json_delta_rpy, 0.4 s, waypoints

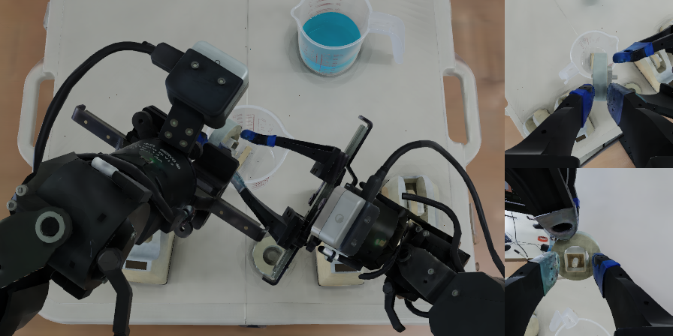R 323 17 223, 47 85 24, 81 -52 27, 27. L 322 40 243, 50 -28 -82, -55 -83 -5, 12. Camera 157 -10 733, 29 3 -96, 0 -100 -3

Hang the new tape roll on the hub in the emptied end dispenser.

{"right": {"position": {"x": -17.8, "y": -33.3, "z": -3.6}, "rotation": {"roll": -1.4, "pitch": 3.1, "yaw": -2.0}, "grip": 0.28}, "left": {"position": {"x": -5.6, "y": 17.0, "z": -8.9}, "rotation": {"roll": 1.3, "pitch": 0.3, "yaw": 4.0}, "grip": 0.00}}
